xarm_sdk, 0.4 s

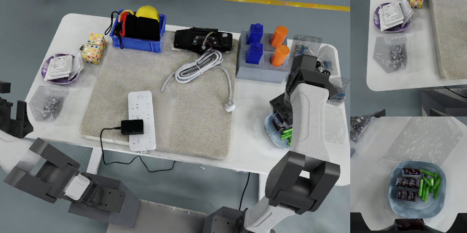R 358 -289 109, 21 -28 -94, -77 -64 2, 43. L 116 467 173, 56 -1 -83, 1 -100 1, 73. Camera -59 -45 873, 41 10 -91, 23 -97 0
right.set_servo_cartesian([357.6, -289.1, 109.1, 178.7, -20.2, -50.0])
right.set_gripper_position(494)
left.set_servo_cartesian([115.5, 466.7, 172.9, 179.0, -34.3, 1.0])
left.set_gripper_position(843)

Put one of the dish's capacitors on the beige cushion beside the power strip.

right.set_servo_cartesian([357.6, -287.0, 111.4, 178.5, -20.8, -49.1])
right.set_gripper_position(0)
left.set_servo_cartesian([115.5, 466.6, 172.9, 178.9, -34.3, 1.0])
